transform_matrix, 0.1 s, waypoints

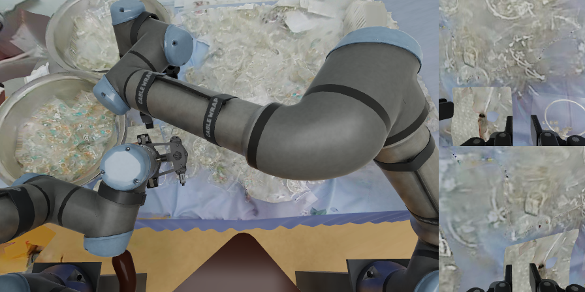R 454 212 33, -38 2 -92, -91 -18 37, 22. L 336 191 39, 38 7 -92, -91 -18 -39, 22. Camera 65 17 766, 39 -1 -92, -1 -100 1
right matrix: 0.157 -0.910 -0.383 0.454 -0.984 -0.179 0.022 0.212 -0.089 0.373 -0.924 0.033; gripper: 0.022
left matrix: 0.191 -0.905 0.379 0.336 -0.982 -0.177 0.074 0.191 0.000 -0.387 -0.922 0.039; gripper: 0.022

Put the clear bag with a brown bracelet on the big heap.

right matrix: 0.158 -0.915 -0.371 0.460 -0.987 -0.151 -0.048 0.215 -0.012 0.374 -0.927 0.034
left matrix: 0.188 -0.901 0.390 0.335 -0.982 -0.171 0.080 0.190 -0.005 -0.398 -0.917 0.039
